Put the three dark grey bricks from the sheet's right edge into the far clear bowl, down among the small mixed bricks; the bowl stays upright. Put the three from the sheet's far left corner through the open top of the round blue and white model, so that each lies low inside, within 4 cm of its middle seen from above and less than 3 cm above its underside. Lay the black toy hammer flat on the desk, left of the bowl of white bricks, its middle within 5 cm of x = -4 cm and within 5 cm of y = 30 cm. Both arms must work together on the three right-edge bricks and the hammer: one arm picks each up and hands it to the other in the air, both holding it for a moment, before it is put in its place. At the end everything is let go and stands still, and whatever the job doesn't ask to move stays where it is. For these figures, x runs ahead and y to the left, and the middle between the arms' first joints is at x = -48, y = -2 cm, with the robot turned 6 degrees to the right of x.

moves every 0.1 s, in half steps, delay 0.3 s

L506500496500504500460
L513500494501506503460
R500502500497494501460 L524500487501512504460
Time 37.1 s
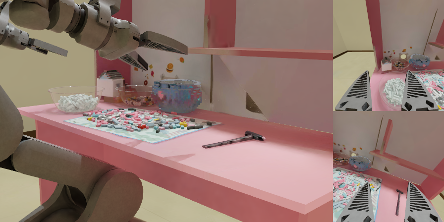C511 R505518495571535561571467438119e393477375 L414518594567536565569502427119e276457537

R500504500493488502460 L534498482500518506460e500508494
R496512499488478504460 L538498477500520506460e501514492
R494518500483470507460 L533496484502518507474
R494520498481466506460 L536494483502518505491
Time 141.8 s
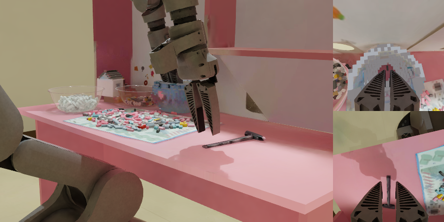C511 R529557480523597502449510586044e493439405 L514557589526596511563492423014e419438570

L467422503505534504500
L456442504507538504500
L444468510506538506500
L438482508506538506500
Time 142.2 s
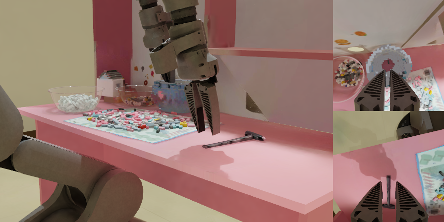C511 R529557480523597502449510586044e493439405 L507541588525596509554494416014e411426579

L461488510506524502500
L463488509504524501500
L450490510505532504500
L465488509506522502500
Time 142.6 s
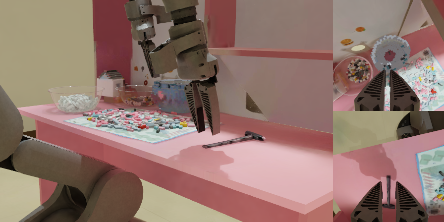C511 R529557480523597502449510586044e493439405 L495537587521598506532498405014e404420583

L465488509506522502500
L454488512506532502500
L468488512504524499500
L471504509506524502500e481486506
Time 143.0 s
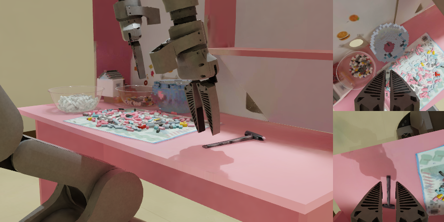C511 R529557480523597502449510586044e493439405 L484538587518598503515501401014e399419587

L465522509508532503500e485488506
L470528507508538503500
L479536506506536502500
L488528504504524501500
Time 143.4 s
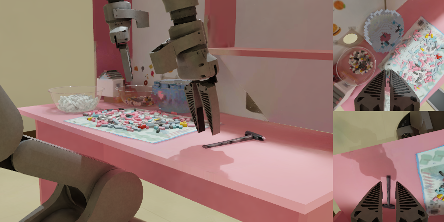C511 R529557480523597502449510586044e493439405 L473541587514599502496502400014e394418590

L499528504503514499500e506500496
L509530510505512498500e513496492
L526518511506512494500
L527514507504510493500
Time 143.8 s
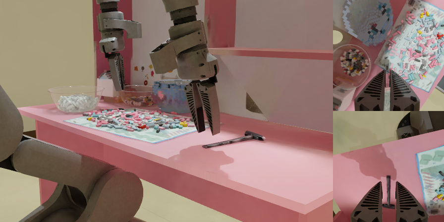C511 R529557480523597502449510586044e493439405 L465549586510600500476503403014e392419592

L521512507504508495500
L521510505504506495500
L525508507504504495500e513498492
L527506507504502495500e513498492
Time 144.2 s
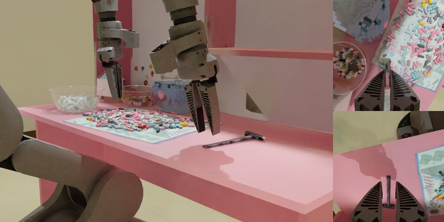C511 R529557480523597502449510586044e493439405 L464555587509600501470503405014e394420591

L537494509503502492500
L535496508503502492500
L531500509504502493500
L527502507504504493500
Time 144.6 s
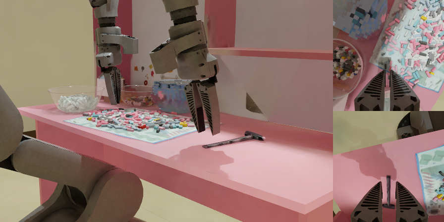C511 R529557480523597502449510586044e493439405 L463559586508600501469503405014e396421590

L527500507504504495500
L525496507502502494500e506498496
L527492507504502495500
L532484507504502493500
